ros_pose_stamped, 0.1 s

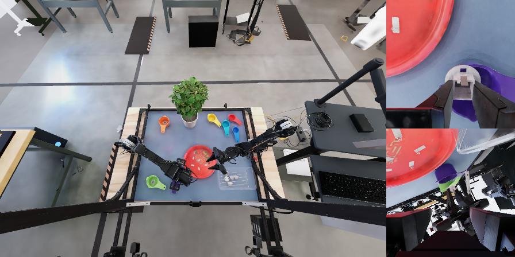R -140 -83 141, -32 87 -38, -90 -15 41, 52. L -199 103 93, 0 -12 -99, -98 21 -3, 17. Camera -301 19 1035, 43 0 -90, 0 -100 0
right_pose: {position: {x: -0.1400, y: -0.0834, z: 0.1406}, orientation: {x: -0.555, y: 0.617, z: 0.519, w: 0.205}}
right_gripper: {position: 0.0516}
left_pose: {position: {x: -0.1994, y: 0.1034, z: 0.0927}, orientation: {x: 0.627, y: -0.777, z: 0.048, w: 0.037}}
left_gripper: {position: 0.0167}

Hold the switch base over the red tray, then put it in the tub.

right_pose: {position: {x: -0.1400, y: -0.0834, z: 0.1406}, orientation: {x: -0.554, y: 0.617, z: 0.519, w: 0.206}}
left_pose: {position: {x: -0.1885, y: 0.0807, z: 0.1066}, orientation: {x: 0.564, y: -0.818, z: 0.086, w: 0.068}}
left_gripper: {position: 0.0000}
